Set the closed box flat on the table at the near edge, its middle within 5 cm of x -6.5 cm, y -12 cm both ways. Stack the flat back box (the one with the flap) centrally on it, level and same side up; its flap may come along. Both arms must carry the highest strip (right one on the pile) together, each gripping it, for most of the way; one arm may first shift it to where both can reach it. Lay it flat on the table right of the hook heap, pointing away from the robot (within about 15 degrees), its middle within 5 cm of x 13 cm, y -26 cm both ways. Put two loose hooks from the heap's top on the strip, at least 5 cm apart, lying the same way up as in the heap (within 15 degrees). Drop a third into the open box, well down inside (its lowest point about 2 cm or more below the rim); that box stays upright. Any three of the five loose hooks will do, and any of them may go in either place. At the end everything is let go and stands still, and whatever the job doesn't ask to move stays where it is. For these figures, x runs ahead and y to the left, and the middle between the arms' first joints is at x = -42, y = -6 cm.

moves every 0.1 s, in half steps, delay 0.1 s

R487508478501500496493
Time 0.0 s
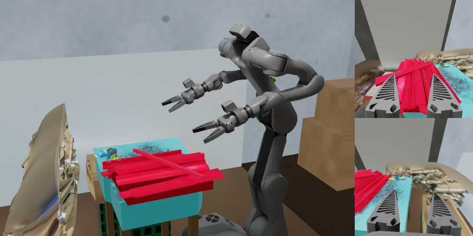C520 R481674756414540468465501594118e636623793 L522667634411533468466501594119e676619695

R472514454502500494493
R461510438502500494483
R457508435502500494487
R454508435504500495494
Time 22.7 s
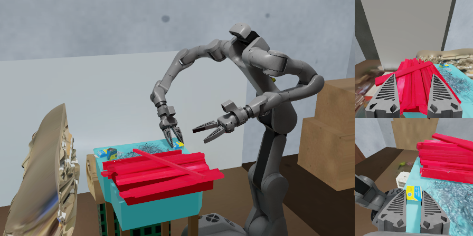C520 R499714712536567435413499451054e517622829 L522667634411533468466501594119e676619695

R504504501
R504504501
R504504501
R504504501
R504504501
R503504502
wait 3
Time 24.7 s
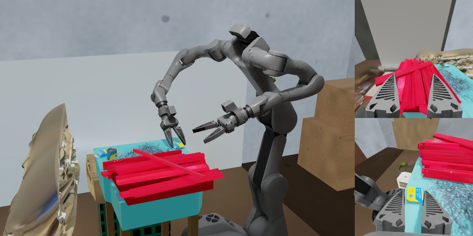C520 R501711713537567436413500451067e518620830 L522667634411533468466501594119e676619695

R452428504504514501500
R434454495507524500500
R421478488507530500500
R442488491506522499500
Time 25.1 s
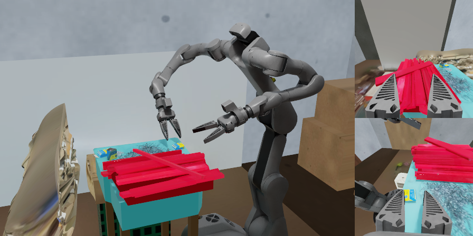C520 R490703713528570434407503464067e518616832 L522667634411533468466501594119e676619695

R441490488506522499500
R429490481506530499500
R442490484506522499500
R444492485506522499500e490512487
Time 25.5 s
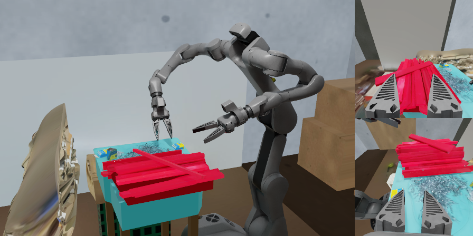C520 R480702711518572433402505479067e516616831 L522667634411533468466501594119e676619695

R429490481507530500500e488516483
R460508493508524496500
R462506491506522495500
R439498484507528498500
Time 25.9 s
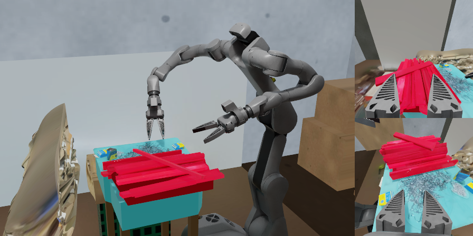C520 R468702708506575434400506497067e513618828 L522667634411533468466501594119e676619695

R444494488506522499500
R444490485506522499500
R429490484507528498500
R444490485506522499500
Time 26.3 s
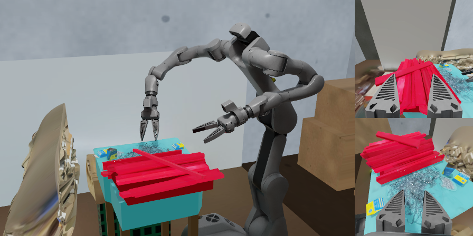C520 R456702706496578438402507516067e509619823 L522667634411533468466501594119e676619695

R445490483506522499505
R433490482507528498505e475524454
R445490483506522499500e479522459
R461506485506522495500
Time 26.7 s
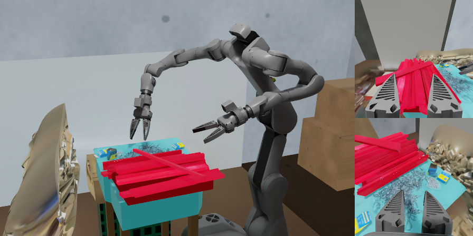C520 R444700703485581443406506532071e504622816 L522667634411533468466501594119e676619695

R445504486506528495500
R449492484504522498500
R449490481506522499500
R436490482507528498500
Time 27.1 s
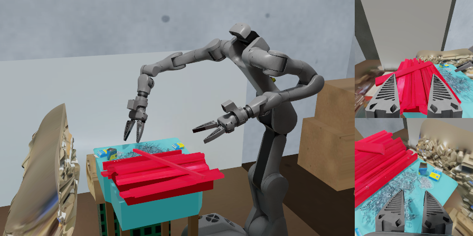C520 R434702702477584450413506549071e500625807 L522667634411533468466501594119e676619695

R452490481504520498500
R450490480504520498500
R436490482507528498500
R448486479504522498500
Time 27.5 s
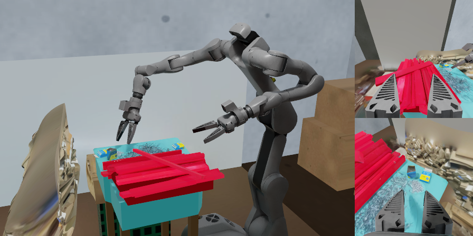C520 R420702700469587460425504566071e496627793 L522667634411533468466501594119e676619695

R460486477504518498500
R458488483504518498500
R462486481501516498500
R468486483501514498500
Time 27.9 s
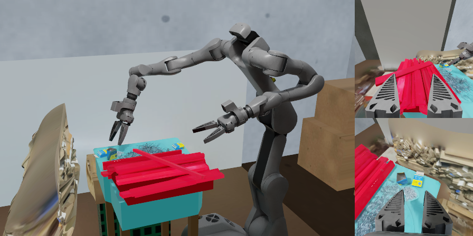C520 R412702698466588467434502575071e494626783 L522667634411533468466501594119e676619695

R480488487500508500500
R485486486500506500500e489478484
R483488490500508500500e488476486
R474482491499508502500
